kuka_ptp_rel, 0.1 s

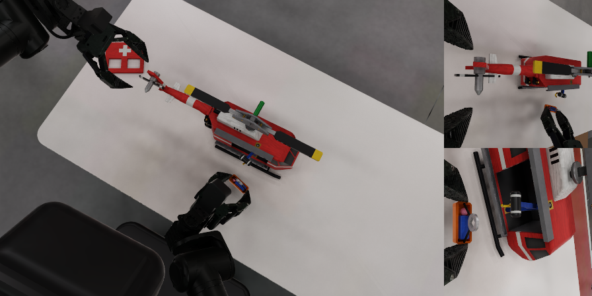R joints 1 -13 53 -91 -41 3 -64, 370 -58 51, 74 -19 -65, -24 -97 0, 56. L joints -44 53 -56 -58 24 -14 -72, 468 282 178, 3 -72 -70, -100 -4 0, 76. Camera 168 -121 1179, 23 13 -97, 49 -87 0

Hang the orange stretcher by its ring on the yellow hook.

R: PTP_REL {A1 -0.34, A2 0.48, A3 0.22, A4 0.56, A5 0.13, A6 0.08, A7 -0.03}
R: GRIP(14.8)
L: GRIP(76.4)
